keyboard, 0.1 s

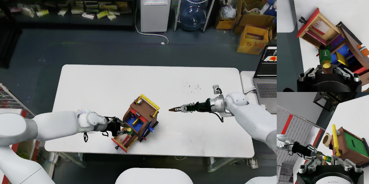R 142 1053 447, -92 40 6, 38 82 43, 24. L -71 1177 389, 60 79 13, -5 -12 99, 21. Camera 1338, -2 89 46, 100 2 0

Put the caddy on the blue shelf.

L> x21
